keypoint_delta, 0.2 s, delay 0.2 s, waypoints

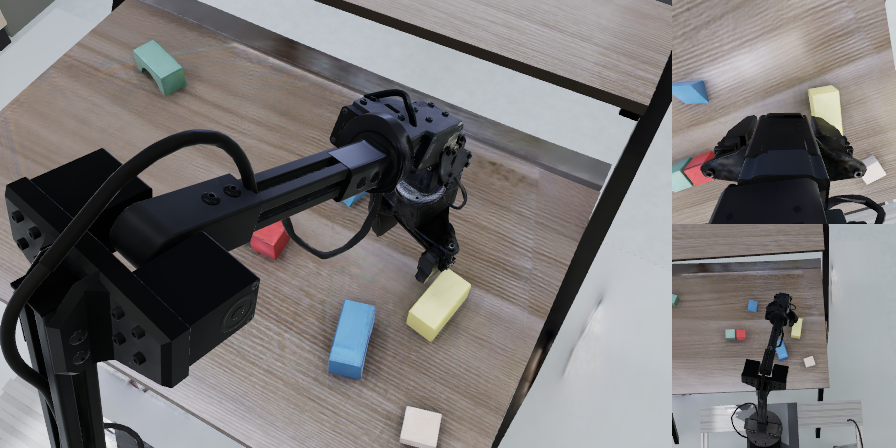R 65 530 314, 0 100 0, 62 0 -78, 55. Camera 592, 0 85 53, 100 0 0

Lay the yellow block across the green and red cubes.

R530509462484500492512500506
